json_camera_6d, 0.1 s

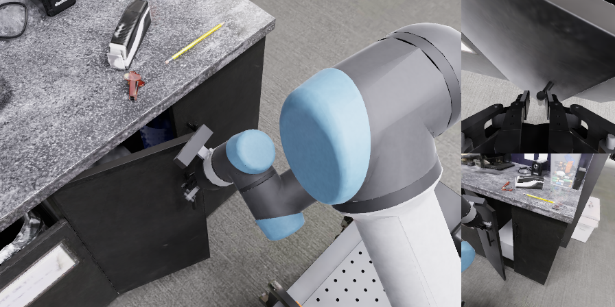R -85 63 1061, -43 24 87, 53 -72 45, 22. Camera 798, 0 -53 -85
{"arm": {"position": [-0.085, 0.063, 1.061], "rotation": [-0.735, -0.653, -0.186, 0.525, -0.720, 0.453], "gripper": 0.022}}

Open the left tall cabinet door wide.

{"arm": {"position": [-0.083, 0.072, 1.051], "rotation": [-0.714, -0.680, -0.169, 0.567, -0.702, 0.430], "gripper": 0.022}}
